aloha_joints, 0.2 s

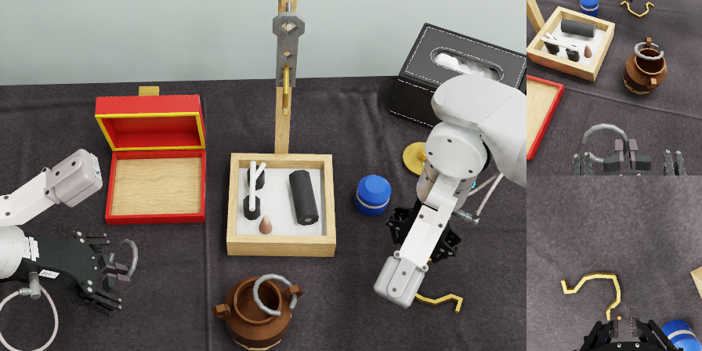R joints 98 27 -129 -68 8 -24 56, 492 -185 54, -2 2 -100, 49 87 1, 15. L joints -83 65 104 -91 -57 13 -47, 427 186 113, 14 -68 -72, -94 -31 12, 7. Camera 89 13 838, 56 0 -83, 1 -100 0
[-1.442, 1.127, 1.821, -1.588, -1.003, 0.233, -0.818, 0.10, 1.715, 0.478, -2.250, -1.185, 0.146, -0.424, 0.981, 0.20]

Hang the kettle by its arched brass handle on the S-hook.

[-1.354, 1.163, 1.790, -1.610, -1.257, 0.225, -0.756, 0.00, 1.696, 0.481, -2.240, -1.159, 0.165, -0.408, 0.996, 0.19]
